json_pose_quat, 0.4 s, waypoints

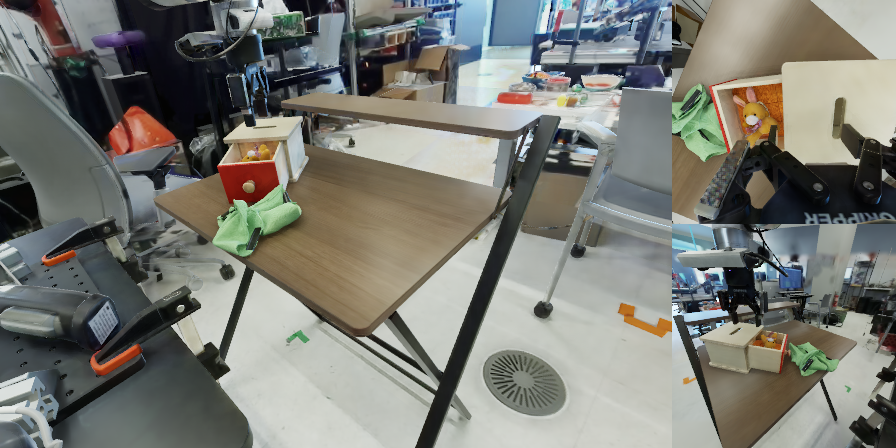R 692 254 139, -1 -1 -100, 77 63 -1, 78. Camera 305 -459 323, 54 67 -50, 74 -67 -9
{"arm": {"position": [0.692, 0.254, 0.139], "rotation": [0.005, -0.429, -0.903, 0.005], "gripper": 0.078}}

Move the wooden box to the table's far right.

{"arm": {"position": [0.691, 0.259, 0.107], "rotation": [-0.001, -0.425, -0.905, 0.000]}}
